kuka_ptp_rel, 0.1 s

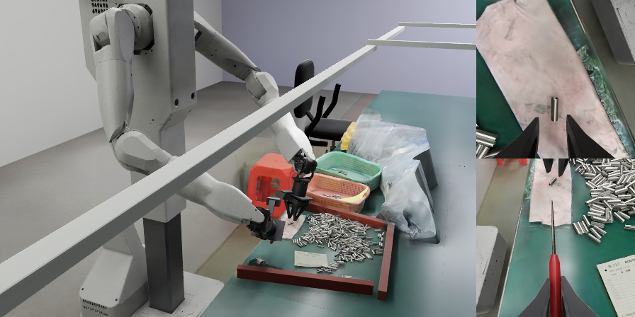R joints -24 -28 36 54 0 16 69, 566 -164 86, -4 79 -62, 100 5 0, 10. L joints 49 25 -88 -58 -6 3 55, 556 71 37, -12 -24 -96, -89 45 0, 25. Torso joints -124. Base. Camera 1042 -1500 873, -39 85 -34, 91 42 0

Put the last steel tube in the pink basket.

R: GRIP(0.0)
L: PTP_REL {A1 -0.12, A2 -0.22, A3 -0.06, A4 0.39, A5 -0.03, A6 -0.13, A7 -0.09}
L: GRIP(24.9)
